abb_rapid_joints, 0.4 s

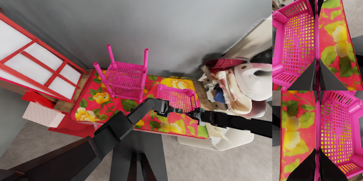R joints -23 75 84 -102 -14 5 0, 349 -331 124, 37 46 -81, 93 -20 31, 7. L joints 15 7 -49 83 -12 -54 -48, 378 -191 133, 12 -57 -82, -93 23 -30, 7. Torso joints 14. Base. Camera 218 27 671, 51 0 -86, 0 -100 0
T_ROB_R: MoveAbsJ [-23.3,75.2,83.9,-101.6,-13.8,4.9,0.4], vmax, fine, tool0;
T_ROB_R: g_MoveTo 6.5;
T_ROB_L: MoveAbsJ [14.6,6.7,-49.1,83.5,-11.7,-53.9,-48.4], vmax, fine, tool0;
T_ROB_L: g_MoveTo 6.8;
Set_torso [13.8];
Set_base [0.0,0.0,0.0];

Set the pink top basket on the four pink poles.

T_ROB_R: MoveAbsJ [-29.3,88.1,79.2,-115.7,-21.2,13.5,4.6], vmax, fine, tool0;
T_ROB_R: g_MoveTo 0.0;
T_ROB_L: MoveAbsJ [16.6,11.6,-43.4,94.0,11.2,-58.8,-76.9], vmax, fine, tool0;
T_ROB_L: g_MoveTo 0.0;
